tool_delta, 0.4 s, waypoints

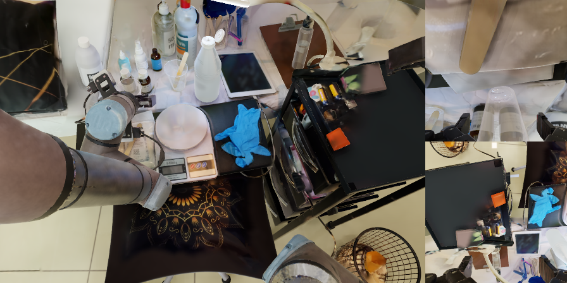R 336 329 332, -2 87 50, -100 2 -8, 87. L -216 705 545, -6 68 73, -100 0 -9, 88. Camera 752, 4 87 49, 100 -4 0

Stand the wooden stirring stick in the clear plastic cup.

L498500445500500500500
